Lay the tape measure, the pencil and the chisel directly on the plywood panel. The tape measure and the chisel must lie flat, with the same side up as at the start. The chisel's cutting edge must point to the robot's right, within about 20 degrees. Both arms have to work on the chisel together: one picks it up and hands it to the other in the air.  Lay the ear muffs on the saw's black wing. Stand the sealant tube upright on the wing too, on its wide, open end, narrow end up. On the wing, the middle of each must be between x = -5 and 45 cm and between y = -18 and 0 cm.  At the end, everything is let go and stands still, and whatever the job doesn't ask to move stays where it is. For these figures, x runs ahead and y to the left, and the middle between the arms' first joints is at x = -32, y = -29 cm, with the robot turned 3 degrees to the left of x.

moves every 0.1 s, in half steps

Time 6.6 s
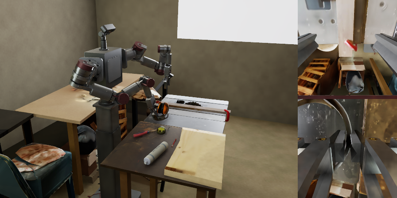C519 R517712732529594519470528409007e449646669 L540679827497600504466502406082e530631870

R500526508e503502495
R502514499
R502504499500502500527
R501502498500502500527
R502500499500500500521
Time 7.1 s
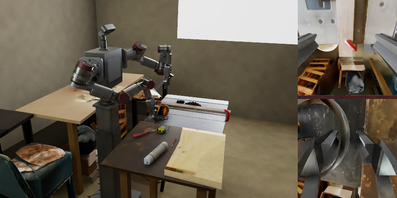C519 R517715732529594519469528409030e450647669 L540679827497600504466502406082e530631870

R500500500500500500506
hold
hold
hold
hold
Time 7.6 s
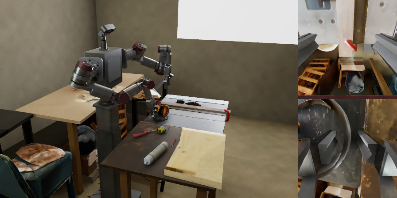C519 R517715732529594519469528409033e450646669 L540679827497600504466502406082e530631869

hold
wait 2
R497490497 L494502485498508501472
R495482495 L488504468496514501472
R488464485 L477510436490528503481e510488485
R483450475499498498500 L467514407486542504500e514486476
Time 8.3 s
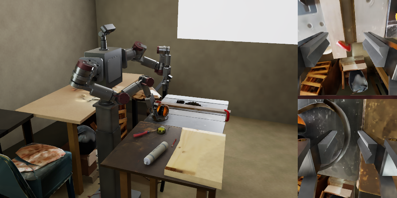C519 R516708730530593519470528409033e450647666 L536681817495600500451497413054e531631866

R482448449497496495540 L463514392484550500500
R481450428494494493540 L458516379482554501500
R481460404491492490537 L455518375481554499500
R483466387491490488519 L452518374481556497500
R483474378491492488508 L453518376481556497500e502516427
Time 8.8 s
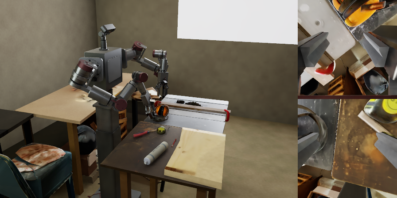C519 R510696708537592516480525405081e450653652 L525685786493599485414487450054e534635849

R482474377490492486500 L452518374480554495500
R482474377488492487500 L453518376481552492500
R484472376489492488500 L453516376481552492500
R484470374489492488500 L452516374479554491500
R482472375486492487500 L453516376479552489500
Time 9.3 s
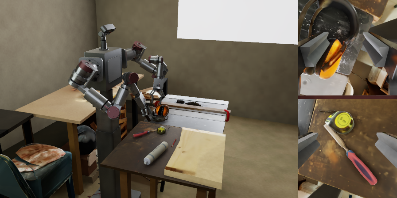C519 R505687677547588511492517402081e446657629 L513690753490595471401490502054e531639831

R484470374486492487500 L451518376478552487500
R484470374487492489500 L451518374478552485500
R482470375487492489500 L453516376479550483500
R482468375486492487500e450476381 L451516376479550483500
R481474387489494488500e443472387 L451516376477548481500
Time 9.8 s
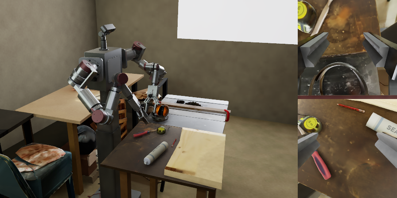C519 R500679647555583507503506400081e438654604 L502695719487590458414511549054e526639815

R483478395487494491500 L451518376476548479500
R487486425492498494500 L456514387480544480500
R491492451495500497500 L458510395481538482500
R496496476 L468508426486526487500
R498500492 L480504454492516492500
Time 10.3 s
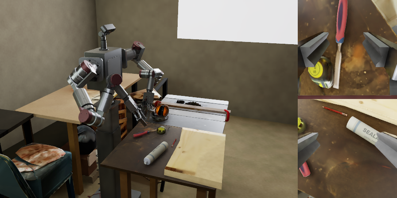C519 R498676633559581504506500400081e428650591 L492699694485584448438533571054e520638802

L490502478495508495500
L497500495
hold
hold
hold
L506514492502502501500
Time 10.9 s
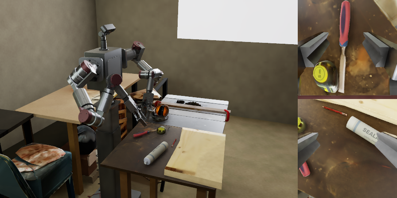C519 R498676633559581504506500400081e428650591 L492699692485584447440535572054e519638800

L510528485502504501500
L510544477501504502494
L506552467500506500494
L501550471
L489540474e481492476
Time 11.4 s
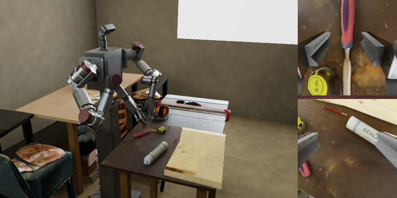C519 R498676633559581504506500400081e428650591 L494711685483584448443534575049e514638795

L489528482e491490482
L495518489
L498508494
hold
hold
